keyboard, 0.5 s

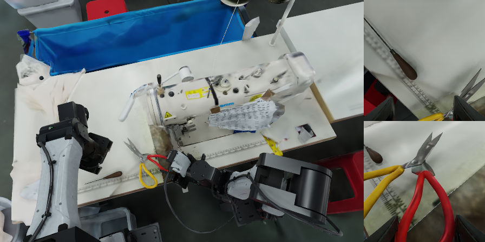R -52 759 139, -83 43 35, 40 3 92, 51. L -251 684 145, 0 100 1, 32 -1 95, 55. Camera 811, 0 93 37, 100 0 0

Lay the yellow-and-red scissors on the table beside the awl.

R> a32 r5 w12 k1 q14 j1 x21 L> s1 x1
